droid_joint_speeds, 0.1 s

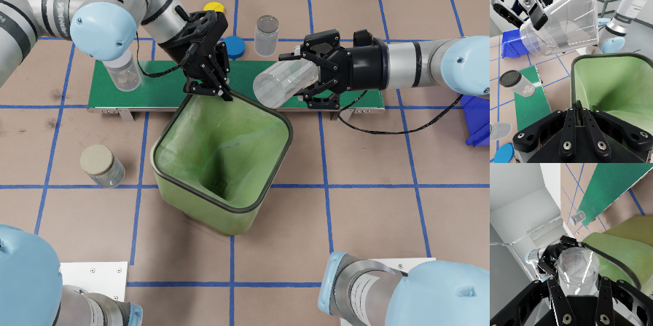R joints 72 -101 117 -57 -19 -19, 403 -99 359, 5 97 -22, -54 -16 -83, 65. L joints -100 -95 -98 -88 54 112, 417 6 275, -29 -54 -79, -88 47 0, 8. Camera 0 -5 926, 38 -3 -93, -2 -100 3

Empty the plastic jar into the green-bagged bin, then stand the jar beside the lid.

[0.01, 0.01, -0.01, 0.00, 0.00, 0.02, 0.72, 0.00, 0.00, 0.00, 0.00, 0.00, 0.00, 1.00]
